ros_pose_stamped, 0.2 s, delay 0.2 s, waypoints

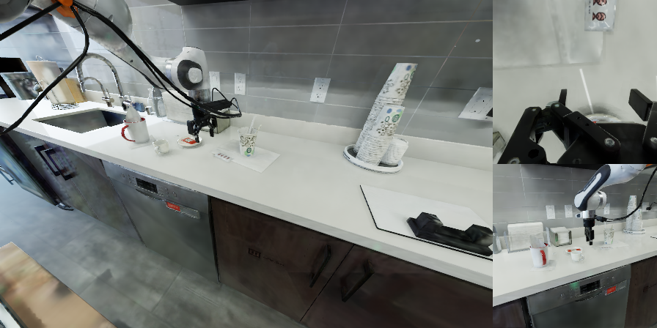R 723 -7 52, 2 -2 -100, -97 25 -2, 82. Camera 162 -456 359, 78 32 -53, 40 -91 4
pose: {position: {x: 0.7234, y: -0.0075, z: 0.0520}, orientation: {x: 0.614, y: -0.789, z: 0.014, w: 0.001}}
gripper: {position: 0.0816}

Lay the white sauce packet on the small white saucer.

pose: {position: {x: 0.7014, y: -0.0735, z: 0.0455}, orientation: {x: 0.633, y: -0.774, z: -0.001, w: 0.002}}
gripper: {position: 0.0823}
